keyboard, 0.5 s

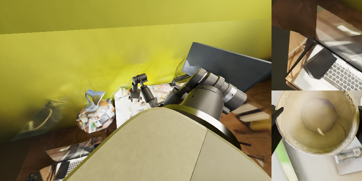R -2 781 604, 1 98 19, 100 0 -4, 57. L -674 778 -7, -56 68 48, 66 0 75, 78. Base. Head -49 46. Camera 876, 0 72 70, 100 0 0

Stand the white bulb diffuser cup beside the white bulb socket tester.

R> a115 f21 s25 i1 q18 x11
